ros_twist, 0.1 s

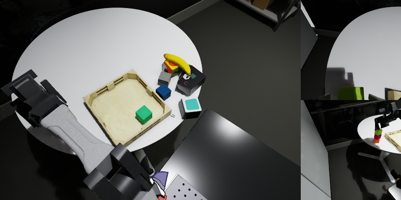R 644 10 159, 77 1 -64, 1 -100 -1, 74. Camera 160 12 767, 33 -39 -86, -75 -66 1

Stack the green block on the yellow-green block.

twist: {linear: {x: -0.033, y: -0.036, z: 0.144}, angular: {x: 0.00, y: -0.21, z: -0.02}}
gripper: {position: 0.074}
